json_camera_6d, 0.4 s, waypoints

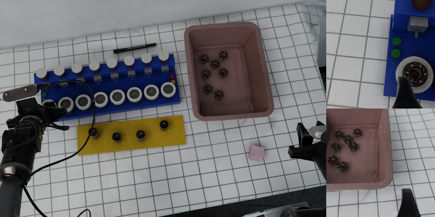R 337 44 745, -6 -60 79, 100 -8 2, 37. L -324 -2 878, -15 -32 94, 97 -23 8, 40. Camera 953, 0 -30 -95
{"right": {"position": [0.337, 0.044, 0.745], "rotation": [-0.048, -0.793, -0.607, 0.997, -0.075, 0.019], "gripper": 0.037}, "left": {"position": [-0.324, -0.002, 0.878], "rotation": [-0.191, -0.920, -0.342, 0.970, -0.231, 0.079], "gripper": 0.040}}

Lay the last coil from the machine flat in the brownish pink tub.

{"right": {"position": [0.339, 0.041, 0.741], "rotation": [-0.052, -0.782, -0.622, 0.997, -0.075, 0.010], "gripper": 0.038}, "left": {"position": [-0.326, -0.005, 0.876], "rotation": [-0.190, -0.915, -0.356, 0.969, -0.233, 0.082], "gripper": 0.040}}
